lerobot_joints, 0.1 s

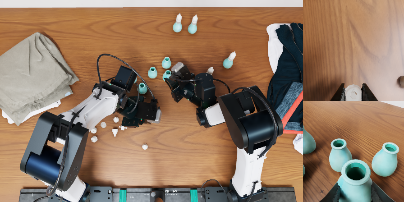R joints 18 121 40 57 -24 -9, 419 -40 46, 67 64 -37, 69 -72 -2, 26. L joints -23 102 56 -36 35 76, 252 35 60, -13 -57 -81, -98 20 1, 19. Camera 24 30 908, 33 -1 -94, 0 -100 1
{"right_j1.pos": 18.0, "right_j2.pos": 121.3, "right_j3.pos": 40.4, "right_j4.pos": 57.1, "right_j5.pos": -24.2, "right_j6.pos": -8.9, "right_grip.pos": 28, "left_j1.pos": -23.0, "left_j2.pos": 102.3, "left_j3.pos": 55.9, "left_j4.pos": -36.2, "left_j5.pos": 35.4, "left_j6.pos": 76.0, "left_grip.pos": 19}

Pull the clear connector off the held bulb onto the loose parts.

{"right_j1.pos": 17.9, "right_j2.pos": 124.8, "right_j3.pos": 42.0, "right_j4.pos": 59.9, "right_j5.pos": -21.3, "right_j6.pos": -6.9, "right_grip.pos": 17, "left_j1.pos": -25.1, "left_j2.pos": 102.2, "left_j3.pos": 53.6, "left_j4.pos": -32.3, "left_j5.pos": 32.4, "left_j6.pos": 72.6, "left_grip.pos": 5}
